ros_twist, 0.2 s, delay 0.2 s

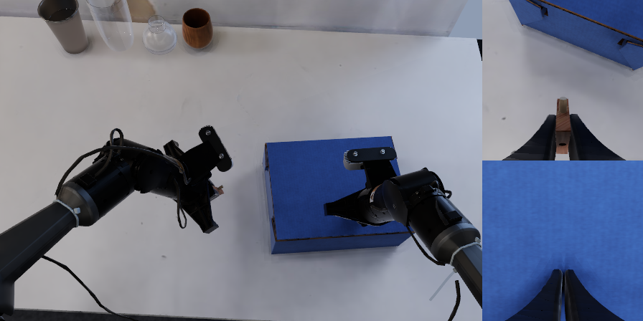R 276 -213 110, 24 3 -97, 13 -99 0, 2. L 278 61 152, 21 -38 -90, -87 -49 0, 8. Camera -3 3 857, 44 1 -90, 5 -100 2

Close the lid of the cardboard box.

right_twist: {linear: {x: 0.001, y: -0.002, z: 0.069}, angular: {x: 0.01, y: -0.08, z: -0.02}}
right_gripper: {position: 0.002}
left_twist: {linear: {x: 0.000, y: 0.000, z: 0.000}, angular: {x: 0.00, y: 0.00, z: 0.00}}
left_gripper: {position: 0.002}
